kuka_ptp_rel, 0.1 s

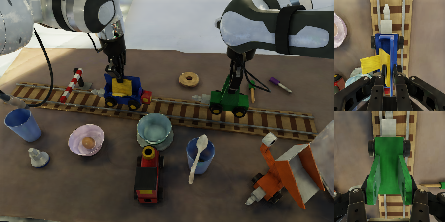R joints 8 13 18 -101 -3 112 -56, 552 -138 185, -3 -1 -100, 99 -10 -3, 53. L joints -27 16 8 -99 -4 111 -97, 594 234 153, -7 -1 -100, 99 -11 -6, 16. Camera 9 2 705, 63 8 -77, 9 -100 -3

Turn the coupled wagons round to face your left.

R: PTP_REL {A1 0.00, A2 0.17, A3 -0.03, A4 -0.23, A5 0.03, A6 0.22, A7 -0.17}
R: GRIP(12.5)
L: PTP_REL {A1 -0.01, A2 0.03, A3 -0.01, A4 -0.26, A5 -0.03, A6 0.26, A7 -0.14}
L: GRIP(0.1)
